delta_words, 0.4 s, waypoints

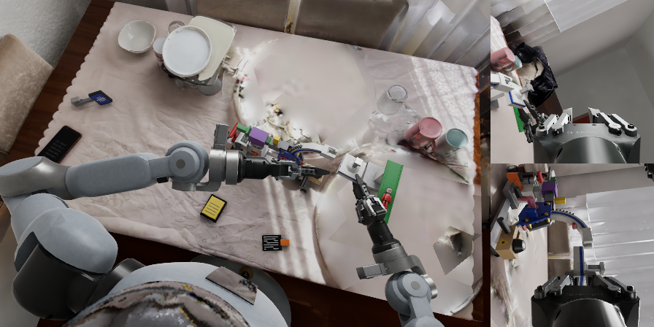R 294 808 252, -29 2 96, 10 -99 5, 19. L 168 654 223, 100 6 -3, 4 -92 -40, 28. Camera 1011, 0 94 35, 100 0 0

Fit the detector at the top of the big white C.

R left 9 away 13 tipaway 1 ccw 3 tipright 5 close 19 L right 0 tipaway 0 open 1
